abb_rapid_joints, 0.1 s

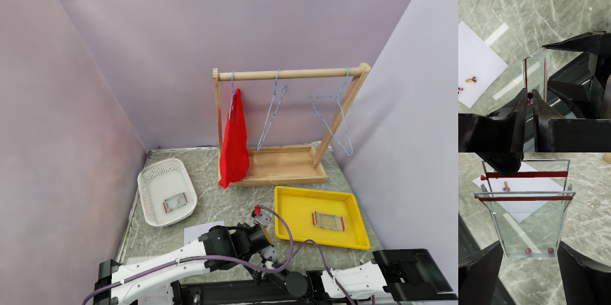R joints 88 78 12 52 36 8, 107 10 108, 62 76 -19, 78 -63 2, 66. L joints -73 78 74 -60 -17 -29, 117 37 201, 40 -31 -86, -63 -77 -2, 5. Camera -53 73 893, 66 -1 -75, -5 -100 -3
T_ROB_R: MoveAbsJ [87.7,77.8,12.0,52.0,36.0,7.7], vmax, fine, tool0;
T_ROB_R: g_MoveTo 65.9;
T_ROB_L: MoveAbsJ [-72.7,78.1,73.6,-60.1,-17.0,-29.3], vmax, fine, tool0;
T_ROB_L: g_MoveTo 5.5;

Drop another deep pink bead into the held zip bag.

T_ROB_R: g_MoveTo 53.6;
T_ROB_L: MoveAbsJ [-73.2,77.6,74.3,-57.7,-19.2,-30.4], vmax, fine, tool0;
T_ROB_L: g_MoveTo 0.0;
